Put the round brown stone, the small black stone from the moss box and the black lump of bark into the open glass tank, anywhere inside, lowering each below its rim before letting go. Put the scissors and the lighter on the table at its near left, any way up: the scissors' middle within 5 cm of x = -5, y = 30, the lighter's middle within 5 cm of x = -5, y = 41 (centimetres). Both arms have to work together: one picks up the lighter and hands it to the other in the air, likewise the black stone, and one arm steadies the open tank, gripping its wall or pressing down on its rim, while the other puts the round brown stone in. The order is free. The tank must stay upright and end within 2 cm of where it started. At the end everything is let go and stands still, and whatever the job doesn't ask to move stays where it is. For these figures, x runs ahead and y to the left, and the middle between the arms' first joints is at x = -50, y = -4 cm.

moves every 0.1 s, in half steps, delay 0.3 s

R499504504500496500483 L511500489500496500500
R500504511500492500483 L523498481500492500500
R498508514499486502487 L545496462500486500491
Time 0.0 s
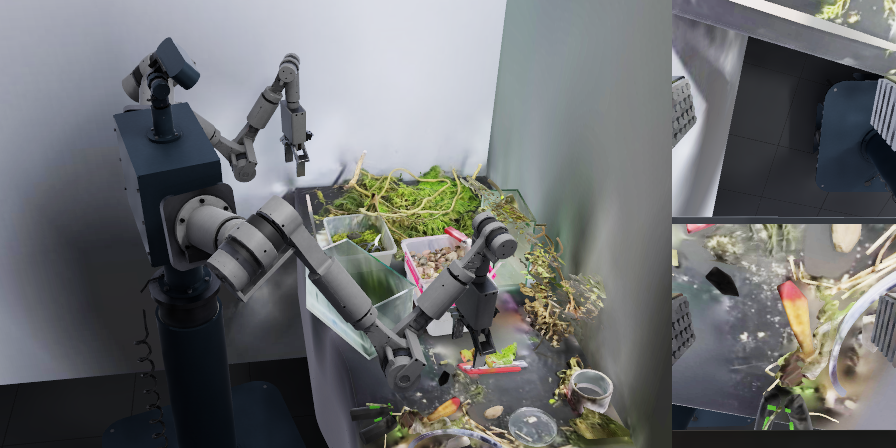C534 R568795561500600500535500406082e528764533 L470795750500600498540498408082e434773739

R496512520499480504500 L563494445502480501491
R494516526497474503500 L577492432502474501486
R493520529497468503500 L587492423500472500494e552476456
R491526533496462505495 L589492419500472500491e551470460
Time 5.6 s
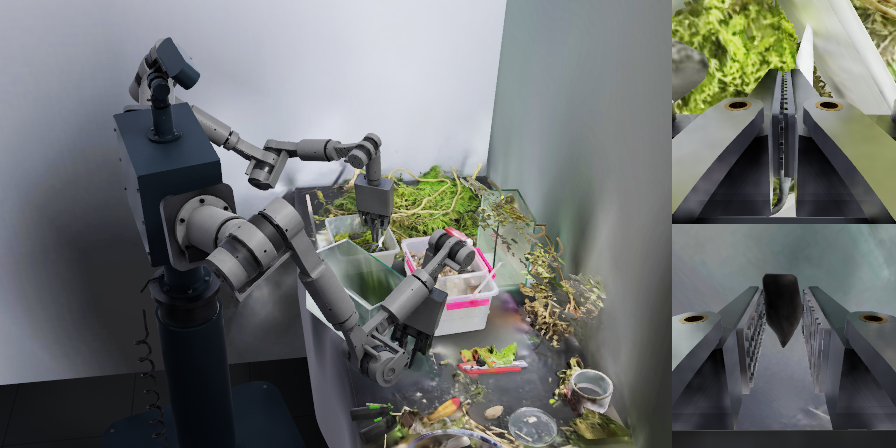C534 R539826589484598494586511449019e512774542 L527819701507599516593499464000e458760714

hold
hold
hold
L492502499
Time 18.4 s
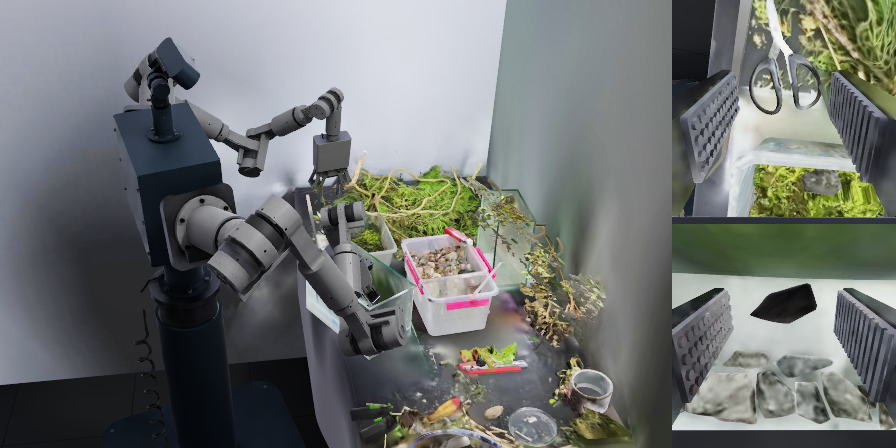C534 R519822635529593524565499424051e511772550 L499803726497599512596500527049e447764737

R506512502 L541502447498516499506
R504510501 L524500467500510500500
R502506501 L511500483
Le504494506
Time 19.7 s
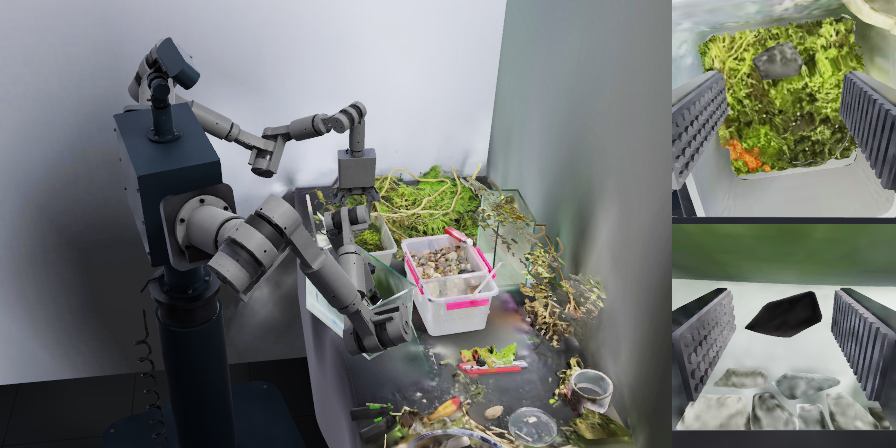C534 R520825637528593524565499424043e513771550 L513807708500600506600500508057e455759729

R500500500500500500463e519488501 L493548512e480510518
R503500499500500500464 L495538507e488506514
R500500500500500500464 L498530506
L497516501500500500460
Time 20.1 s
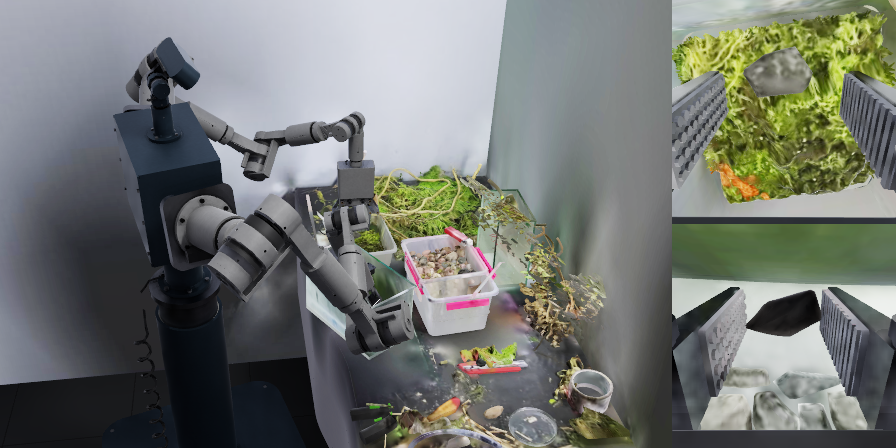C534 R520825637528593524566499424038e514770550 L513819709501600499600499508057e450763732

L498504499500500500460
L500502500500500500460
Re511492500 L497502501499500502470
Re510492502 L496502499499500502489
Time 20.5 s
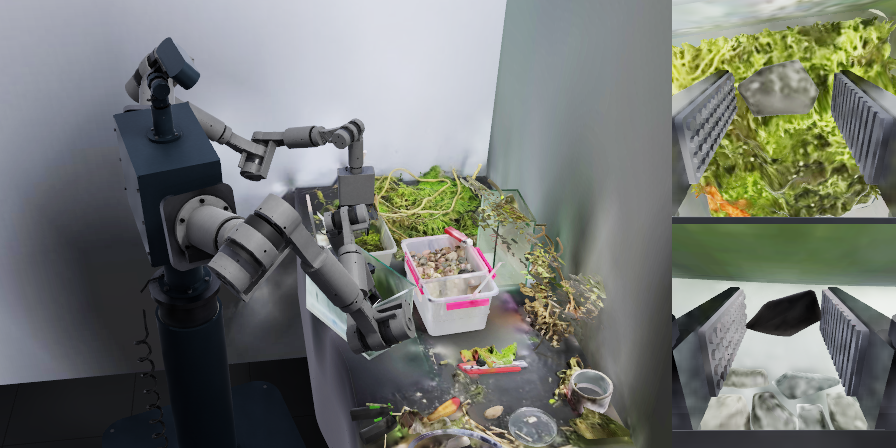C534 R520825637528593524566499424038e515770550 L515821709503600499600497508030e448764733

hold
hold
hold
R495486496 L499488502500500500514
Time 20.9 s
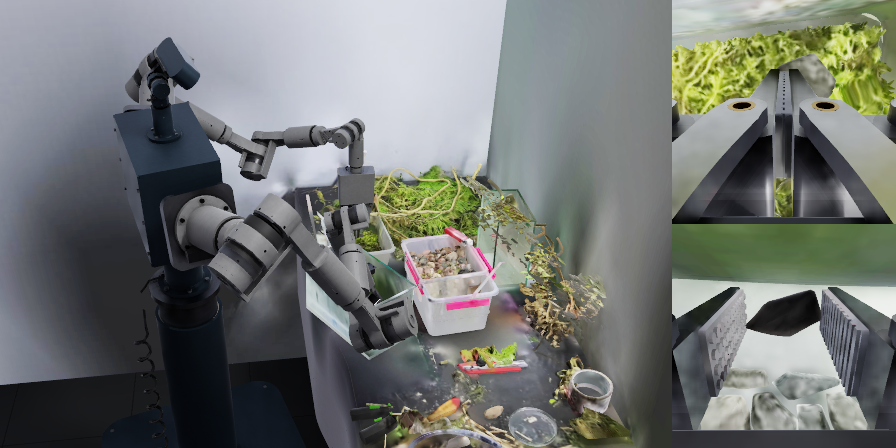C534 R520825637529593524565499424038e516769550 L514822710501600499600499508000e449764734

R490472492 L497476501500500500506
R489460491 L502474501500496500526
R487454490 L504476501502492501520
R477460504 L506480502502490501540
R469470518e505480536 L506486502500488500540
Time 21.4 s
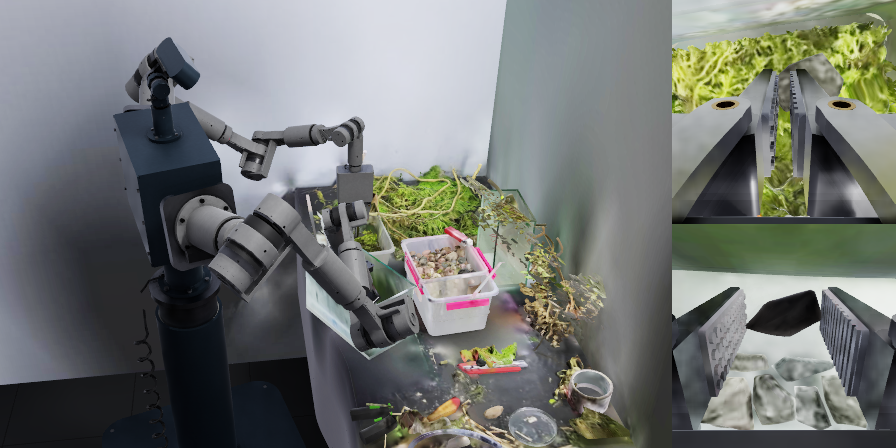C534 R518820635528593523566499425038e517768551 L512819710500600499600500509009e449763733

R471490529e503482536 L504492501501492498530
R478506534 L502498501500498500513e501494513
R490520524 Le503492514
R501528513
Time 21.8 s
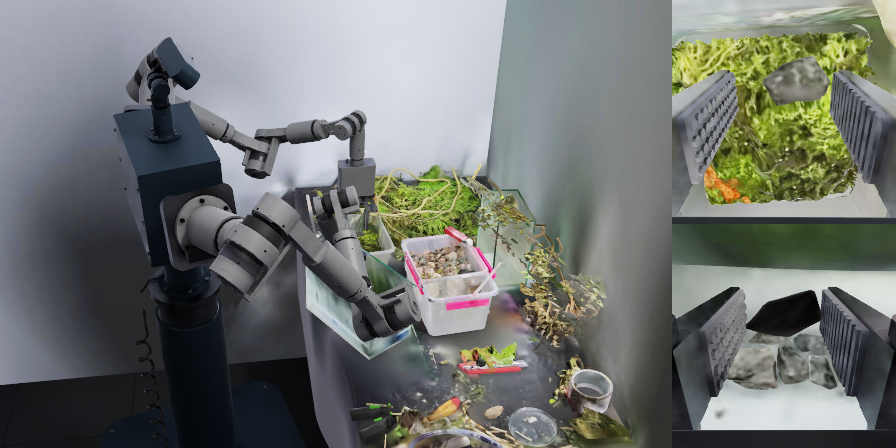C534 R513814638529593524565499424038e517766556 L514816710500600500599500517058e451762733

R508532507
R510534506e509494495
R509530506e512492498
R509526504
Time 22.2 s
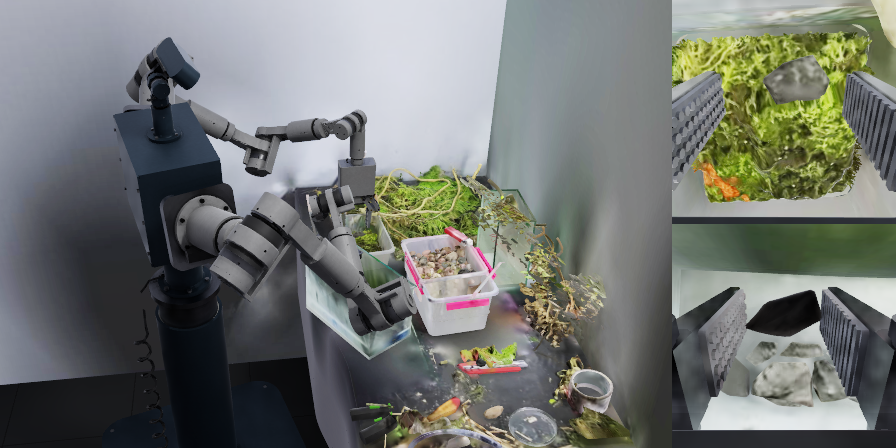C534 R512819642528593524565500424038e516765558 L513816710500600500599500517060e451761734

R506514502500500500518
R500502500500500500518
R500500500500500500517
R500500500500500500508
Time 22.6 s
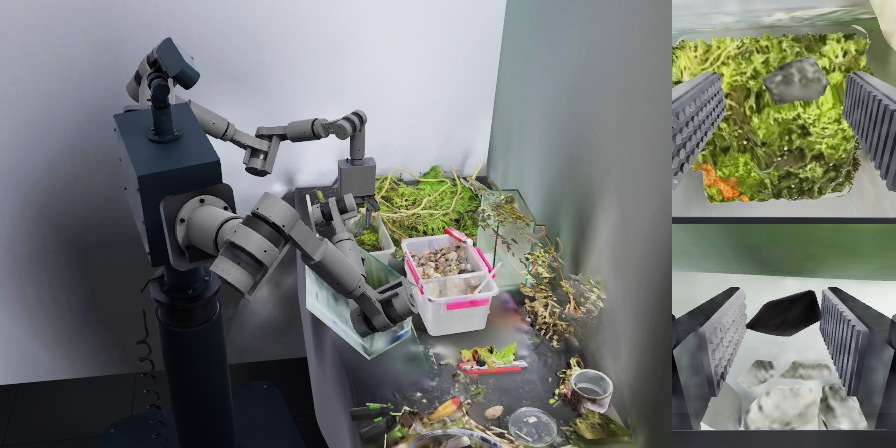C534 R514825643528593524565499424038e517765557 L513816710500600500599500517060e451761734

hold
hold
hold
hold
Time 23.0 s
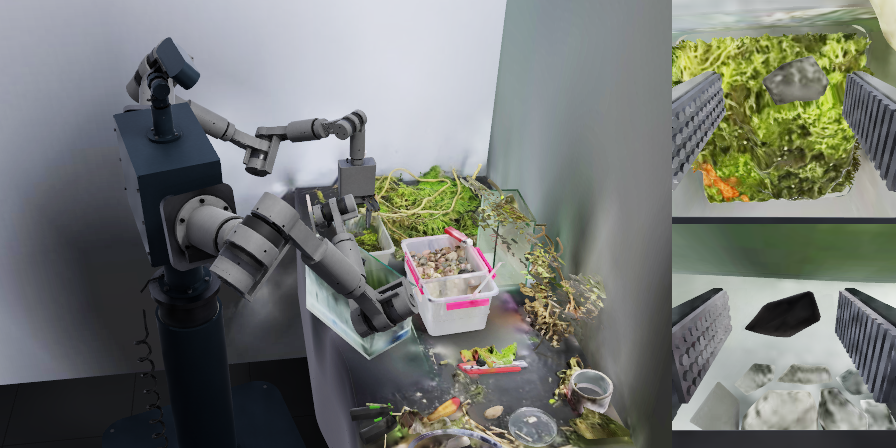C534 R514825643528593524566499424053e517765558 L513816710500600500599500517060e452761734

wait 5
R497488497 L500502500504500500500
R492476493 L502504501508500501500
R487454490 L504506501516498502496
R484434487 L506506500525496503500
R483412489497500512500 L505506498524498505494
R485400490492500525500e533450537 L505506498520498504500
R490394494493502527496e536442540 L504510500513500501500e512488492
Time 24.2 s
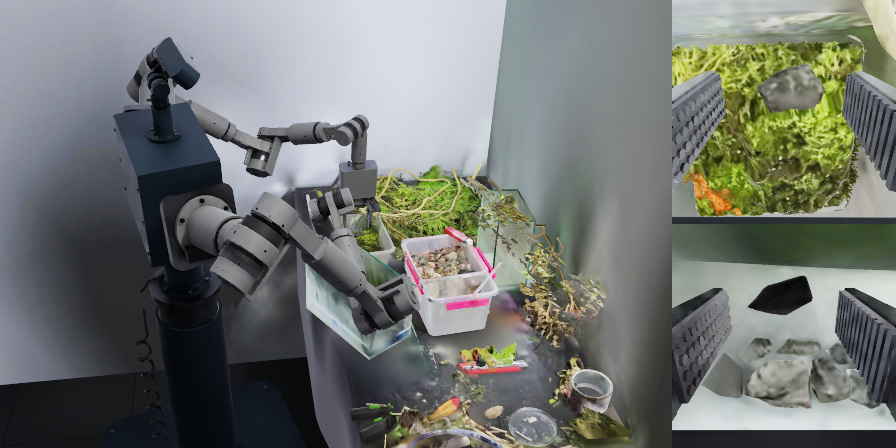C534 R511816640528593523566499425053e519762560 L514817711498599511598500519057e454760731

R495392496493502527500 L502512501506500500500e507490505
R497408497495502524495 L500514506
R496424499496502520500 L500518504
R498446499497500514500 L499518504
